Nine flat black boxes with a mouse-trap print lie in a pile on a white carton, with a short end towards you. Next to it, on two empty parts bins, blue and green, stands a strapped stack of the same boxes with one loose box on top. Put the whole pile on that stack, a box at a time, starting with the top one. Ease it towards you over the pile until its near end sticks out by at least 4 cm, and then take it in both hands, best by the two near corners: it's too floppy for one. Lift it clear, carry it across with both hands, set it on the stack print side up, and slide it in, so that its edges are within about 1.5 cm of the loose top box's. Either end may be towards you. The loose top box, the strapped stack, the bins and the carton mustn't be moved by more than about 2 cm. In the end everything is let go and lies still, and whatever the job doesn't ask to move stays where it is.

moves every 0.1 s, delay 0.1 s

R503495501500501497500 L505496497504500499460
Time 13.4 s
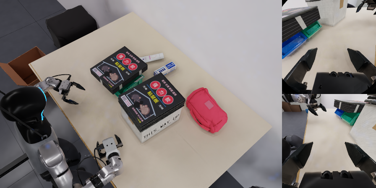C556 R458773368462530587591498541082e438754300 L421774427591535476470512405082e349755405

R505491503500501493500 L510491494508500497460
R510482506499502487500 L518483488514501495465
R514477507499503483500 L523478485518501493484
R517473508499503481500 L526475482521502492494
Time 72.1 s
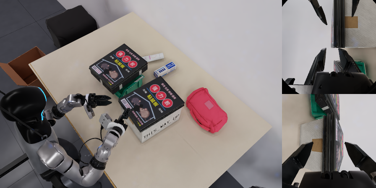C556 R483748386527539588538411527081e445759318 L466742400600500500500600500033e385769392

R515503492498502503500 L513499489499503500500
R513502493498502502500 L511499490499503500500
R512502494499502502500 L511499491
R511502494 L510499491
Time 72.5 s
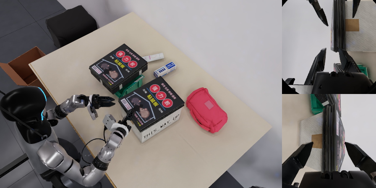C556 R487749384527541587540413528081e447758318 L470742399600501498499600500033e388768393

R512502494499502502500 L510499491499503499500
R511501493 L509498491499503499500
R509499494 L507498491
R506499495 L504498492
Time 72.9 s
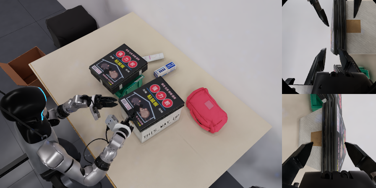C556 R489750384527542587542414529081e448757318 L473742398600501498499600500033e390768393

R505498495 L502498493
R504499495 L502498493
R504499495 L502498493
R504499495 L502498493
R504499495 L502498493
R504499495 L502497493
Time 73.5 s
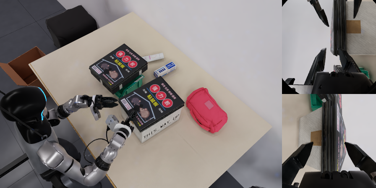C556 R489750384527542587542414529081e448757318 L473743398600501497499600499033e391768393

R503500497 L501498494
R502501498 L501498495
R502501498 L501498495
R501501498 L501498495
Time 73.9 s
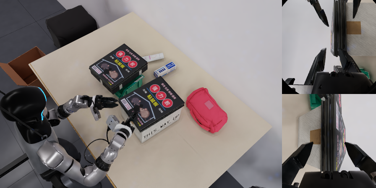C556 R490750383528542586542414529081e448756318 L473742397600501497499600499033e391768393

L501498495
L501498495
L501498495
L500499497
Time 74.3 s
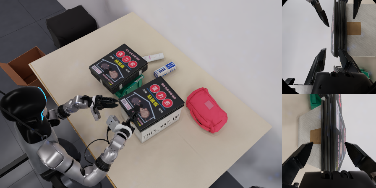C556 R490750383528542586542414529081e448756317 L473742397600501496499600499033e391768393

hold
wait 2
R501505501 L502500500
R502510501 L504500501
R503515502 L505500502
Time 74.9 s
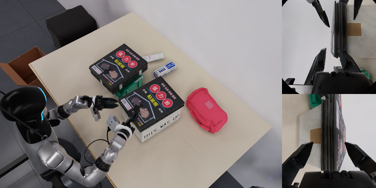C556 R491750383528542586542414528081e448756317 L473742396600500496500600499033e391768392

R502517502 L505501503
R494512498 L503501503
R487507493 L502501502
R477505486
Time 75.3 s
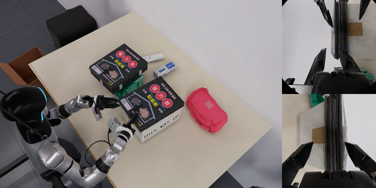C556 R490753382528540587541413527082e446758316 L475742396600500496499600500033e392767393

R471504482
R472504483497500502500
R475503486498499502500
R487492490500499499500
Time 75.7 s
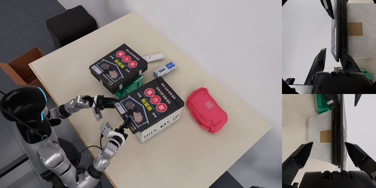C556 R483754377529541587540413527082e440760310 L475742397600501496499600500033e392767393

R496481492503499496500
R505475492506499492500 L499500500
R509475491508498488500 L497501499
R513484489511498485460 L494502498
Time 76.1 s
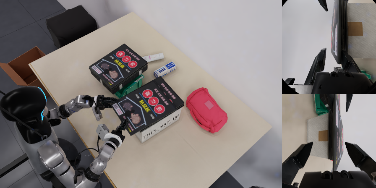C556 R481748373531536588535410524082e439760308 L475742397600501496499600499033e392767393

R515493488511498484460 L492502497500501500500
R511499490509499488465 L494502497
R509501492507499490484 L495502497
R508502492506499491494 L495502497
